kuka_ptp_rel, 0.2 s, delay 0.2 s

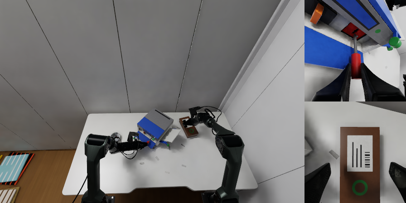R joints 3 123 -85 5 33 -15, 500 -263 88, 41 11 -91, 27 -96 0, 99. L joints -8 127 -46 69 -58 -66, 346 77 62, 30 -85 -44, -45 -53 71, 16. Camera -84 59 985, 67 -3 -74, -3 -100 2

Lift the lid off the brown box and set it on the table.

R: GRIP(99.8)
L: PTP_REL {A1 -1.27, A2 -3.46, A3 5.52, A4 -3.97, A5 1.92, A6 6.65}
L: GRIP(0.0)
